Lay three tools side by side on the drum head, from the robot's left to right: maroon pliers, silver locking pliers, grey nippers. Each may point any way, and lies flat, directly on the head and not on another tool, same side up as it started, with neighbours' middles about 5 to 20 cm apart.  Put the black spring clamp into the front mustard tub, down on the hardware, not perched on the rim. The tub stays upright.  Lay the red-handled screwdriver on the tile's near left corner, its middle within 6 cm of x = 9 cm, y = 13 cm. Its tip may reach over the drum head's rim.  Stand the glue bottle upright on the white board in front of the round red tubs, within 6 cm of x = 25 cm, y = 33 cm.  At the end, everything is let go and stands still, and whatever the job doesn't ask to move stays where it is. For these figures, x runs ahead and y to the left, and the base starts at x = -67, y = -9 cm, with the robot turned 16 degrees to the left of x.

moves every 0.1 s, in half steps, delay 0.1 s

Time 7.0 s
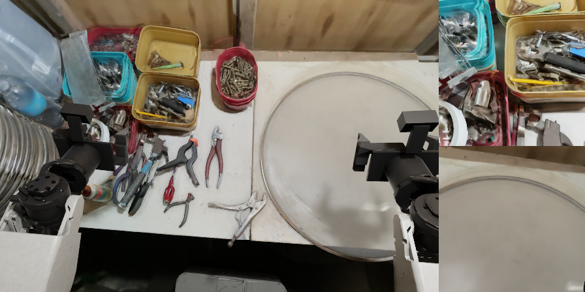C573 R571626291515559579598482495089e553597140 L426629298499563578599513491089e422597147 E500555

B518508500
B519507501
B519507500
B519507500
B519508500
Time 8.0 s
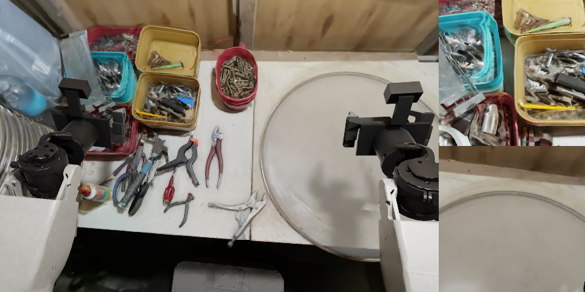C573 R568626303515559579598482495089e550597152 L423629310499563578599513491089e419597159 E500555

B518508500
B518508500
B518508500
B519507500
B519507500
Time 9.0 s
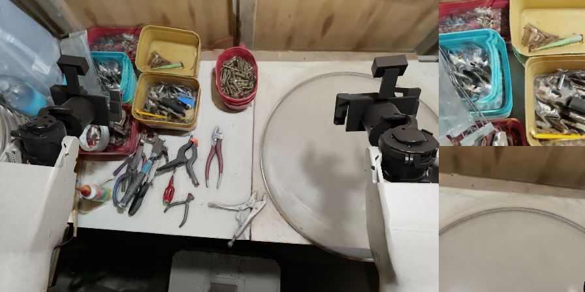C573 R565626315515559579598482495089e547597164 L420629322499563578599513491089e416597171 E500555

B519508500
B519508500
B518508500
B514506500
B509504500
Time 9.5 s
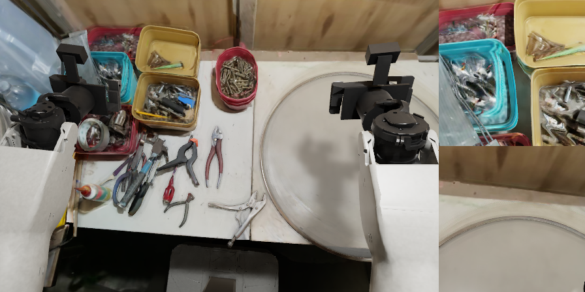C573 R564626321515559579598482495089e546597170 L419629328499563578599513491089e415597177 E500555

B505503500
hold
hold
hold
hold
R487504487488496503481 L509506485486506499500
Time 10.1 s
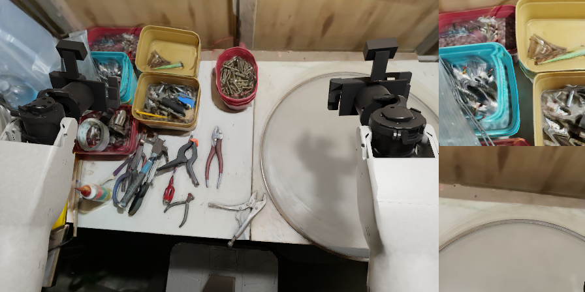C573 R563626323515559579598482495089e545597171 L418629329499563578599513491089e414597179 E500555

R472508472476490506481 L516512471472512500500
R461508463468486506491 L522512466466516501500
R465506461466486507500 L512506473474516500500
R482502477480492504500 L505498488482508501500
R484508477488490503500 L509506483476508502500e250414585
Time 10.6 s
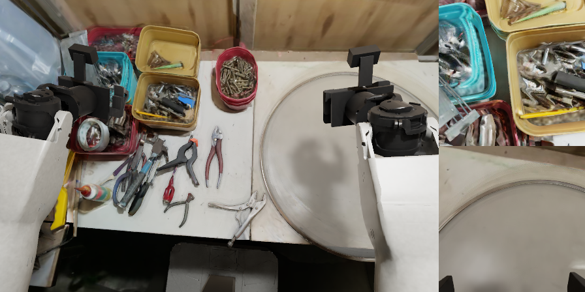C573 R555630315505576565599487508070e551596171 L423632323507578563597509479089e406596181 E500555

R487504485484494501500 L501506486478506504500e268414584
R482506473470492500500e784390567 L494510476468510506500e256388615
R489510463458490499500e803360601 L493520462457514509500e252360641
R482514447446486502500e803334629 L498532446444518508500e258336665
R480532421436488503500e785320639 L497546432441518513500e282332665
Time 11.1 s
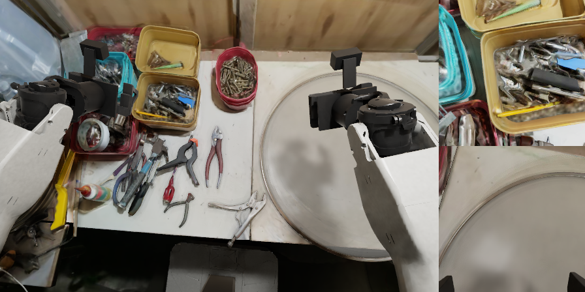C573 R547630313496579561599493515070e569591174 L431631322513581557596504472089e384588190 E500555

R480550397428490501500e757322635 L488554421439514515500e311340657
R482568373428504501500e707352605 L481566413445506520500e353368630
R493578360432518499500e658382574 L479574409456500523500e395398598
R514570373442520496500e631396560 L468560428467496521500e420416576
R509568377450526496500e597420541 L478548446479494518500e452444552
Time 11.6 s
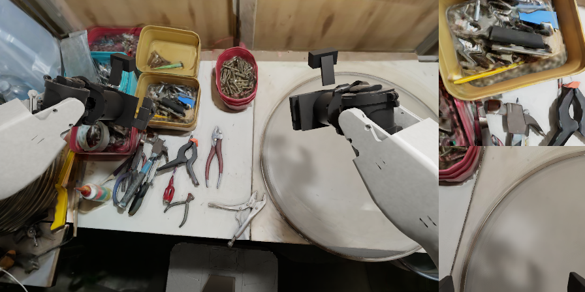C573 R537631310489587548598501520070e589580186 L439638314515591539593500464089e367576206 E500555

R501568386458532497500e560450522 L496538468491494515500e488478533
R488564399468536498500e529476506 L523534482499494510500
R476554422478532502500e506496498 L545534481498496506500
R462544443488526505500 L558542466494496504500e533518516
R461536457492526505500 L555552458494496504500e529514518
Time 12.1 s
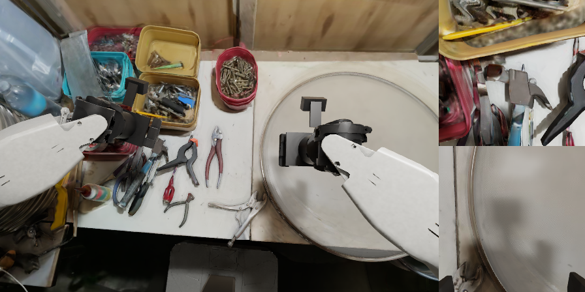C573 R533647287497597525600504495070e600571191 L440650303501596529595509469089e365572213 E500555

R467534460492524503500e545434585 L542542471496496504500
R473532466492528503500e544424603 L535532491501494508500
R479536463494536500500e534426608 L542540479498496506500
R477544456492538501500e519442595 L550546470496496504500e539516517
R469556442488542501500e502462580 L548552470496498504500e538512521
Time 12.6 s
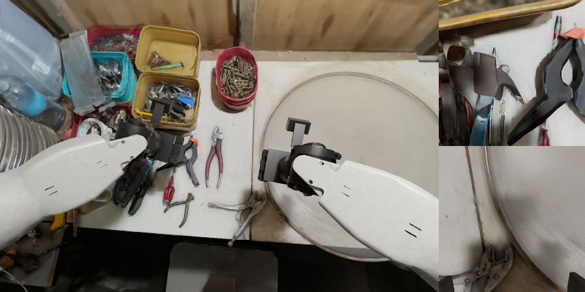C573 R523654278497598520598507480070e603566200 L449661296494596526595514472089e373577215 E500555

R465558438488544501500e489482561 L535552489498498504500
R466550450490538501500e479500540 L525540512502496506500
R457536467492526503500 L523538508
R458534469494524504500 L520540504
R463540459492524505500 L513536509e520500521
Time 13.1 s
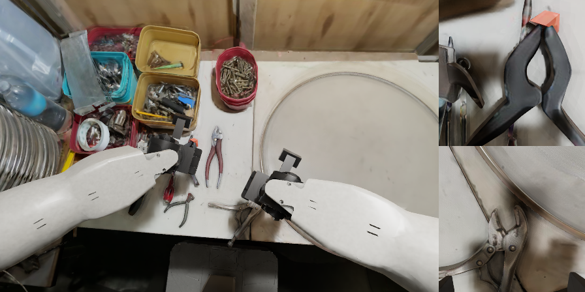C573 R516666265499599512588506452070e600564209 L457673292490597524595516473089e382580218 E500555

R468550450490520503500 L505518510e508494521
R474552454490518503500 L503500512
R478544470494516502500 L501494510
R480534479496512502500 L502498504
R489522489496508502500
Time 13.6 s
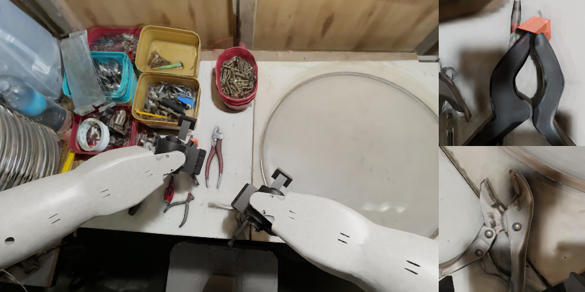C573 R510676257499600506579505439070e594571206 L458677293490596524595517473089e384580221 E500555

R496518496e487518483 Le493490515
R500518502e487516483 Le493488517
R502524496 L498496506
R499522488 L493494511
R498518494 L494498506
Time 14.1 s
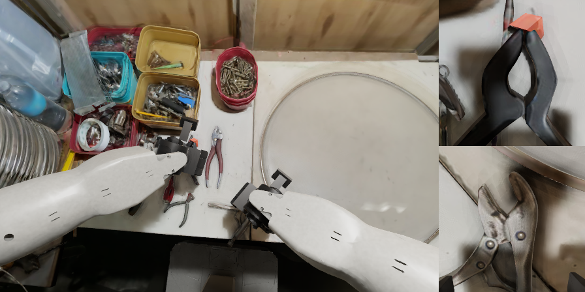C573 R510680257498600505576505435070e591574204 L459677293491597524595516473089e384579223 E500555

R500516502 L496500502
R500516502
R498512500e489512487 Le493490515
R498506498e491510487 Le495490514
R495506490 L497496508
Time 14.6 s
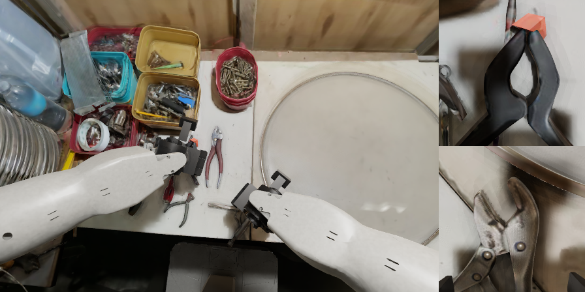C573 R510683258498600506576505436070e590575203 L459677292491597524595516473089e383578224 E500555

R497504490 L497496510
L498498506
hold
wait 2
R500510504498500498500 L501510508
R505518510 L501522516502500498500
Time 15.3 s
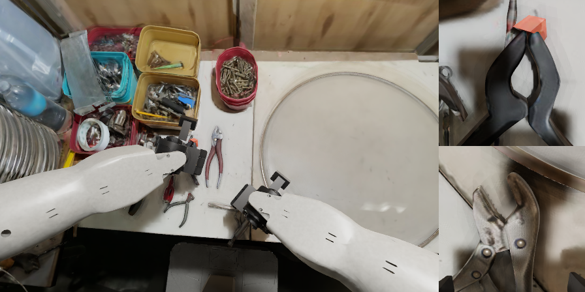C573 R509684257498600505576505436070e589576202 L459677293491597524595516473089e384578225 E500555

R503528518494502496500 L504536526504498498500
R505534520492502497500 L512546527504498500500
R502530520e468520498 L517544519
R499522516e475518490 L519536513502502498500
R500524504 L511528507
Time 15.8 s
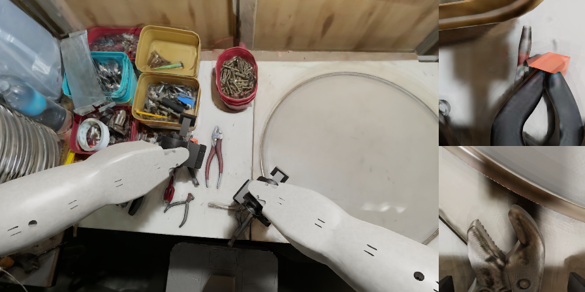C573 R511690262500600501576501435070e583579204 L458686299491596526596516475089e389579227 E500555

R501530488 L502528504
R501526492 L504526502
R500518502 L504522502
R498510502500502500460e489510489 L508512499500500500460
R498506506502502502460e491508489 L510504497500500500460
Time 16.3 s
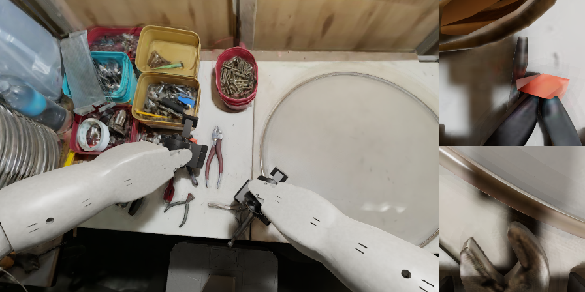C573 R511695262500600500576500435063e581581203 L458692301491596527596516476083e393580228 E500555

R504508494500502498460 L506502496500500500460
R505506492500500498460 L502502496500500500460
R505506492498500500460 L502502496500500500460
R505504492498500500460 L502502498
R505504492
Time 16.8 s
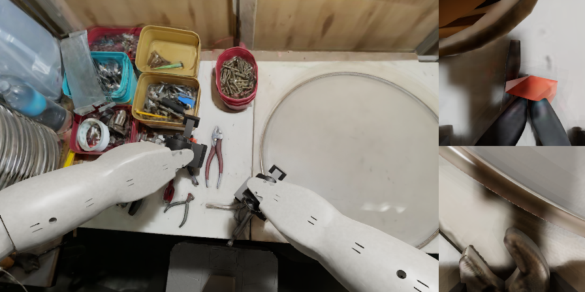C573 R510695263499600501576501435047e580581202 L459692301491596527596516476076e393580228 E500555

R506506494
R506488494 L502484496
R506470494 L502466496
R518440499 L506440498498514496490
R521418512 L498424498496526496490e440474503
R543432533502492502490 L486418507498530496490e432466509
R567452563506482500490 L485422511500528498490
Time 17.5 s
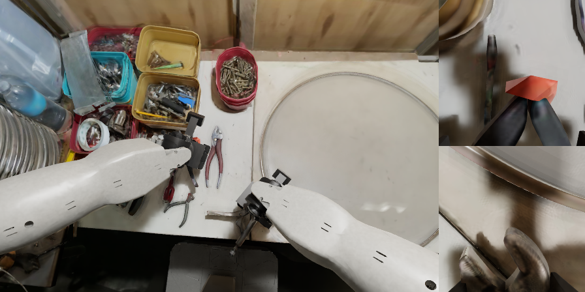C573 R513686258500600497577499436047e586578202 L462680299497596527593513464076e387577228 E500555

R567472559506484498490 L492440507500522498490
R565486543502484498490 L496440506500522498490
R563492537500480500490 L496436504498526496490e453448536
R555492536502482502490 L500438506498526496490e457442541
R561490541502484500490e520482502 L495442538500524496490
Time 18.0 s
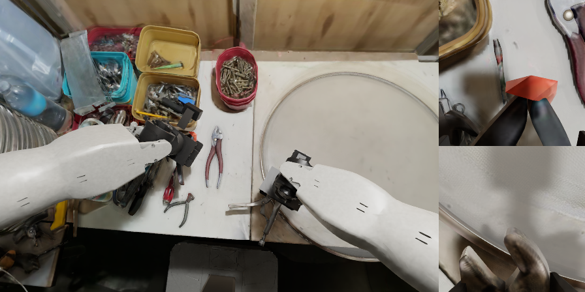C573 R527682268500600499586499450047e595570207 L462666299506597525583509445076e376568233 E500555

R570490547502482500490e520480504 L485448563502524498490
R561494539502484500490 L484458559502522500490
R563494537502484500490 L487476561500522498490e497442560
R565492541502480500490 L489490563498526496490e509444564
R561490539500482500490 L489494571500526498490e514452557
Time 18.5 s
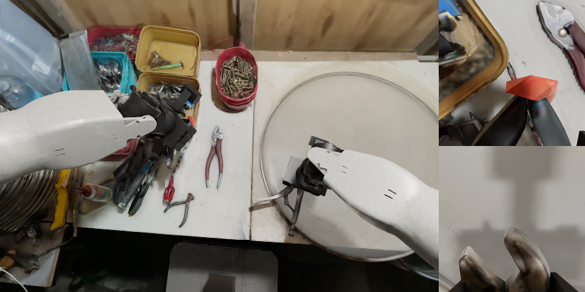C573 R541682276500600499593500464047e599565208 L460659307514597520570505429076e372557243 E500555

R566488547502484498490 L487482593506524498490
R568488549502482500490 L499480590504524496490
R559490542502484500490 L501488566500522496490
R563490541502484500490 L499492564500524498490e530492526
R568490545502482500490 L497494570500526496490e534500519
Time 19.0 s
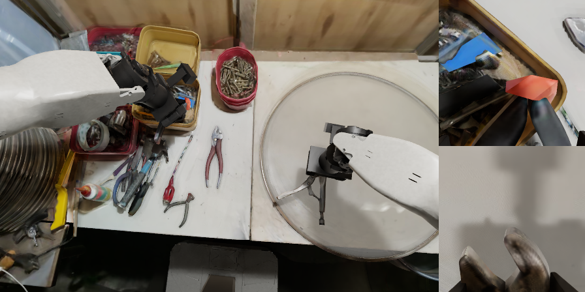C573 R556681284500600499598500480047e602561212 L456658324520597516553503415076e376548255 E500555

R561490541502484500490 L495498563502520498490
R566486545502484498490 L496504554498520498490
R570488545502482498490 L501500560498526496490
R561488541502484500490 L503494568502522498490e551516514
R555492540502486500490 L506498552504512498490e540530497
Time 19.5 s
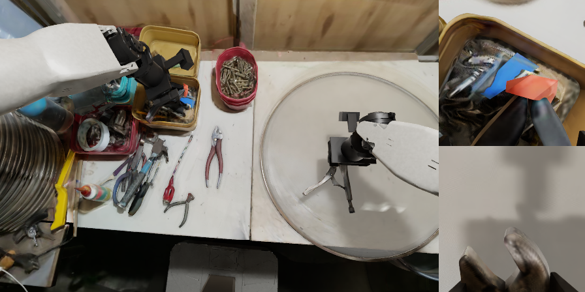C573 R570681291500600500600500497047e603557216 L454659338526596509534500406076e385547260 E500555

R551496534502488500490e500480530 L504520520
R542498531500490500490e496482528 L497542484494504500490
R533494536502490500490 L501532492
R516492531504494500490 L504510506e519522492
R506498522 L507498510e511518491
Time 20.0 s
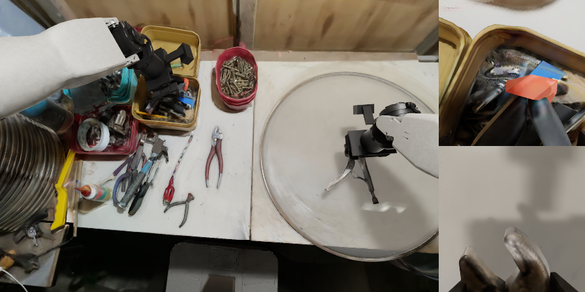C573 R581682297501600500600499507047e603554220 L454662343527596509529501404076e392552260 E500555

R503508512 L502504496
R501512510 L501510486
R505510510 L501506492
R505510510 L500502496
R505512510
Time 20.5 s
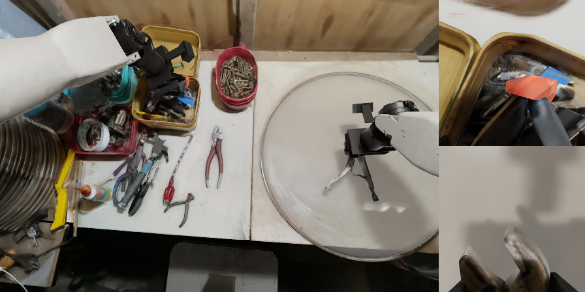C573 R582684298500600500600500508047e601555222 L454662344528596510529501404076e393554259 E500555

R503508508
R500502506
R500498506 Le504508496
R498496506 Le504508496
R500496504
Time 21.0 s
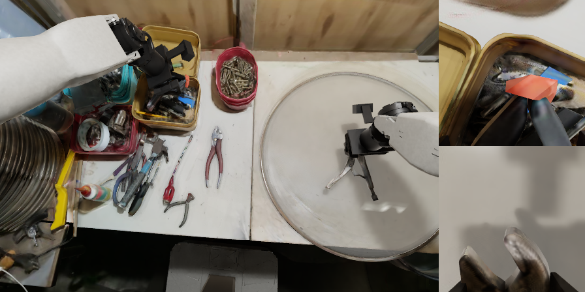C573 R583686298500600500600500507047e600556223 L454661345528596510529501404076e393554258 E500555

R500496504 L500506496
R500496506 L500504496
R498496506
R498496506
R500496506
R500496506
R500496506
R500496506
R498496504
R498498504
R500498504
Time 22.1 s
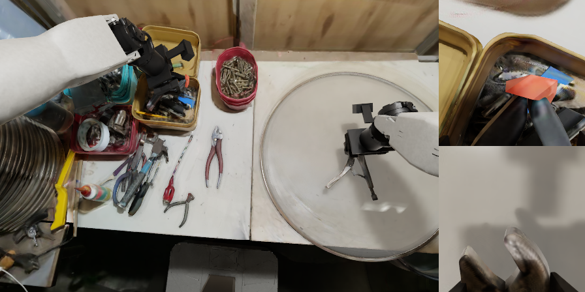C573 R583686299500600500600500507047e599556223 L454661344528596510529501404076e393554258 E500555

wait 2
R500506502 L504512496494504498490
R500512502 L507524489488510497490
R500518502 L511532491492508497490
R498522498 L514530499
R498522496 L512530501
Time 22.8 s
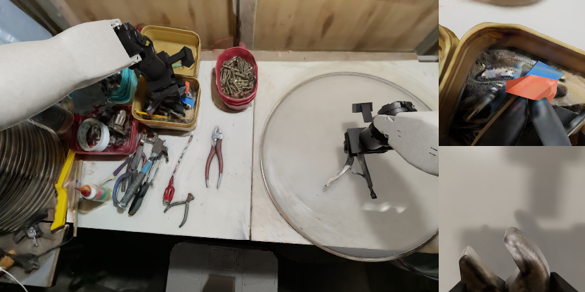C573 R583687300500600501600500507047e598557224 L454667342529596502526495404076e398556259 E500555

R498522494 L504534500
R500514494498500500520 L504536498
R500506496498500500520e493512492 L504534498
R500502498500500500519e497510490 L508528497
R501506490 L508524497
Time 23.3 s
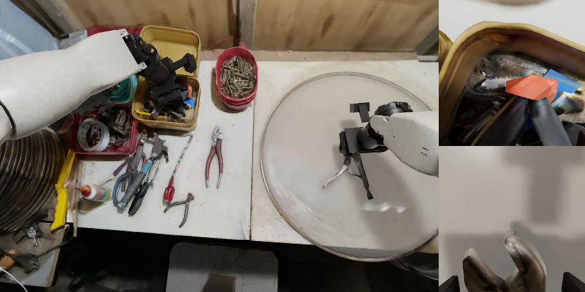C573 R582689302499600502600500507064e596558224 L454674343529596503526495404076e407560258 E500555

R503492484 L508512497500502500514
R501474484 L504504500500502500511
R493450486498500500495 L504500500500500500510
R487438487498500500495
R483446493
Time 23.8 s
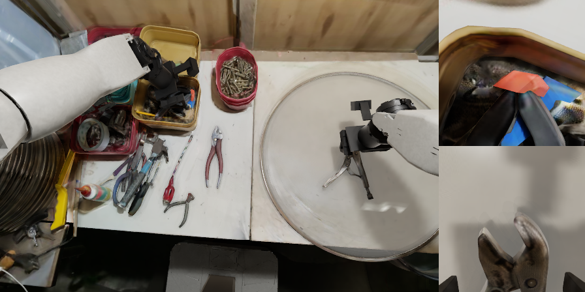C573 R581683300500600501600500508062e600556222 L456677342529596502526494403085e410561258 E500555

R463470493500502500500 L498484504
R443488486 L498470504
R429498483500502502500 L502466502e460494497
R420506480e491504509 L486450503e435488495
R422510478500504502500e487506511 L483440489
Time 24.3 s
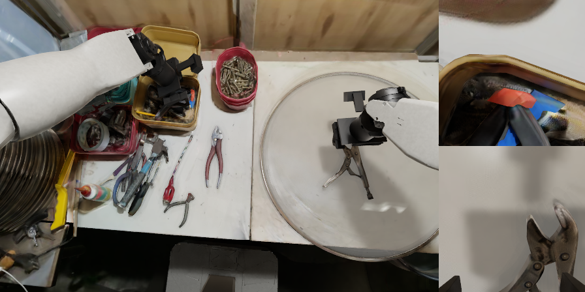C573 R570674301500600502600500505060e603554220 L459671342530595503525495403085e405560258 E500555

R431504485 L487444481
R426498500502504502500 L481464467500488502465
R423502494 L484478451498476504465
R425506486500502502500 L491492433494478502478
R420508480 L484514419490478507500
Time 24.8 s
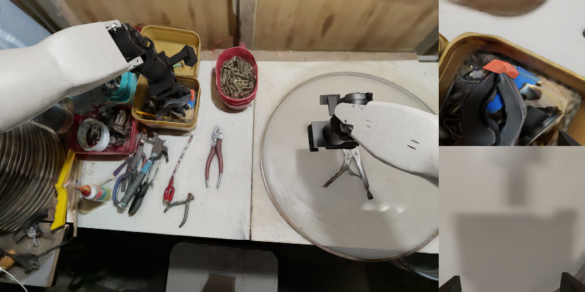C573 R555674300501600504600499502060e599556222 L457660336527596506535496406050e388557254 E500555

R424510480500502500500 L482518421492474507500
R431508483500504500500 L489512431494476504500
R423508484 L488516425492478505500
R419506484500504502500e471514514 L488518421492476507500
R427506484e473512516 L488516427494478504500
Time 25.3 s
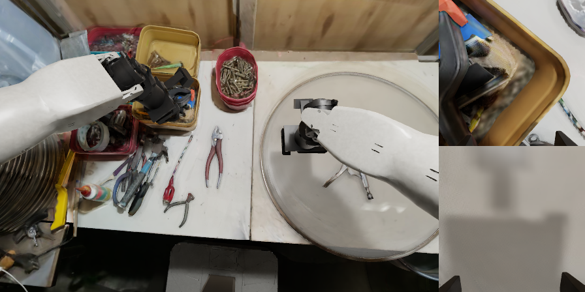C573 R538675298501600505600499499060e593561224 L453663320520598507554495416049e379563242 E500555

R423504484500502502500 L490520421492476505500
R425502490 L488520417492474505500e464494475
R429502489502502500500 L488514427492478505500
R423504486500502502500 L485506441496478506500
R418508480500504502500 L484504445498474506500
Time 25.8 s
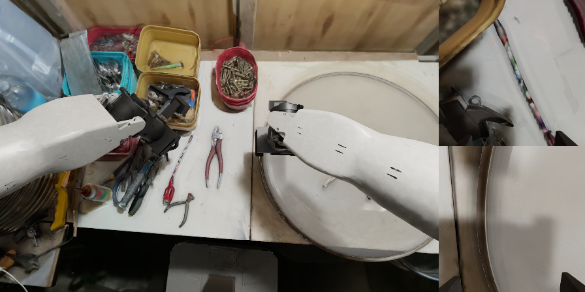C573 R522674297501600507600499497060e586564227 L451667302513599505571494430049e372566233 E500555

R426508482 L493508432492476503500e478504470
R424508482500502500500 L490518419490478505500e479508465
R423506484500504500500 L488514425494474506500
R429504485 L491508438496476504500
R422506482500502502500e457512515 L492516424494476502500e482504471
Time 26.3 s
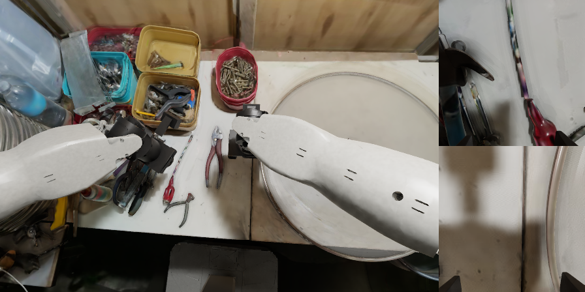C573 R504674296501600508600499494060e576568229 L448668288506600505585497448049e367568225 E500555

R425506484e453512516 L492518418492474505500e480496477
R433506485500502500500 L489510435494476504500
R433510495 L489512459498480504500
R444518496500504500500 L493522456498482504500e493500492
R456522495 L494528452496484504500e496496500
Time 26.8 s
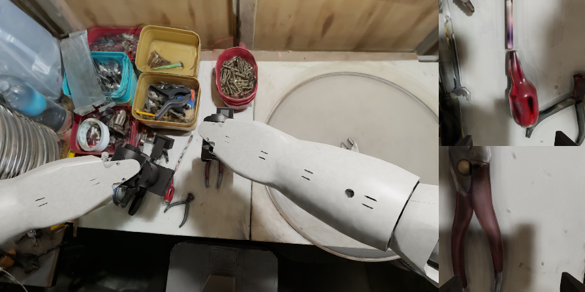C573 R488675295501600509600500492060e566571232 L446672273501600502594499465049e364569219 E500555

R461520491 L497520464496488502500
R475514490 L498504496502492500500
R488518495 L498510502
R496522496 L498518496e503492518
R500524498 L500520496e504492522
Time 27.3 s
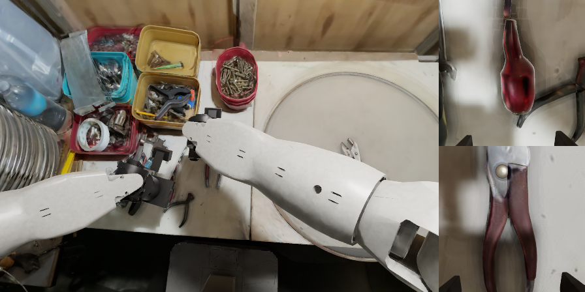C573 R482678296501600509600500491060e558573233 L446676266500600500596500472049e364569218 E500555

R496522496 L500514504
R492520495 L502506520
R492520495 L501512510
R494520494 L504514502
R497516490 L506508502e505496516
